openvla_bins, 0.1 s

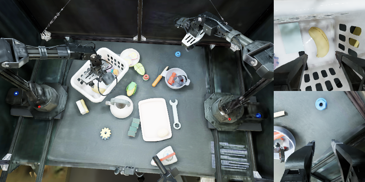R 286 -233 953, 0 34 94, 73 -64 23, 31. L -211 -42 931, -7 56 82, -60 63 -48, 52. Camera 942, 0 -34 -94

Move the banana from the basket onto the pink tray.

128 128 128 128 128 128 135 127 132 133 127 127 128 217
